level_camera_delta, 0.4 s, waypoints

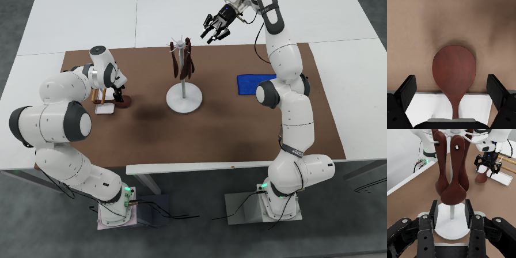R 40 789 833, -70 46 -55, -63 -2 78, 42. L -419 1091 735, 2 100 0, 5 0 -100, 88. Camera 1156, -2 90 43, 100 2 0

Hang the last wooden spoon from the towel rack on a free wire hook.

R500500500500500500499 L494501496501499502500
